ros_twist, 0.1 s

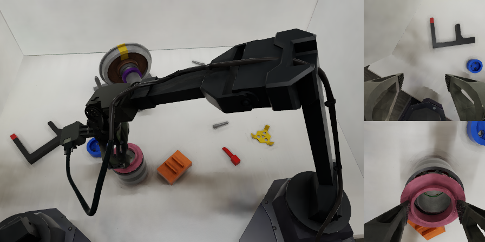R 205 106 118, -1 0 -100, 100 -1 -1, 57. L 220 412 274, 14 8 -99, 48 -88 -1, 67. Camera -119 -3 715, 56 -8 -83, -15 -99 -1

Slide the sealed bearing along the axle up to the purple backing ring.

right_twist: {linear: {x: 0.001, y: 0.002, z: -0.018}, angular: {x: 0.00, y: 0.00, z: 0.00}}
right_gripper: {position: 0.016}
left_twist: {linear: {x: 0.000, y: 0.000, z: 0.000}, angular: {x: 0.00, y: 0.00, z: 0.00}}
left_gripper: {position: 0.068}
